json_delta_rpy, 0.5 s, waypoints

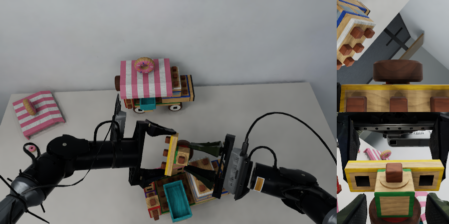R 232 -50 260, 40 91 -12, 67 -19 72, 50. L 251 9 257, 17 -90 -40, 67 -20 72, 95. Camera 14 15 800, 54 -3 -84, -5 -100 0

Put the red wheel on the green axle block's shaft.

{"right": {"position": {"x": 7.2, "y": 13.2, "z": -2.1}, "rotation": {"roll": 0.0, "pitch": -0.4, "yaw": -0.2}, "grip": 0.49}, "left": {"position": {"x": 0.1, "y": 0.1, "z": -0.2}, "rotation": {"roll": -0.1, "pitch": 0.0, "yaw": 0.0}, "grip": 0.55}}
